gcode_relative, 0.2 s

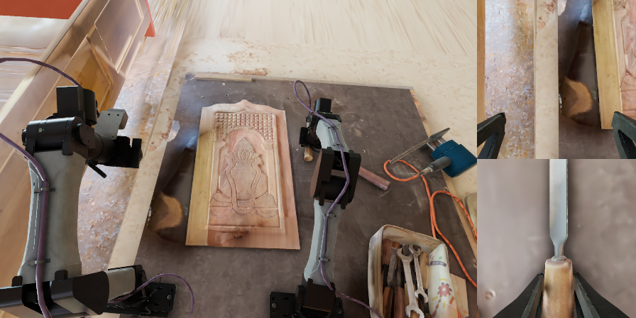R 579 -282 15, 36 -3 -93, -8 -100 0, 25. L 276 274 307, 47 0 -88, 0 -100 0, 90. Camera -90 -30 874, 55 2 -83, 7 -100 3

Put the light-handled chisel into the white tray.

T1 G91 G1 X-0.5 Y0.8 Z39.3 A0.0 B0.0 C0.0 S0.0
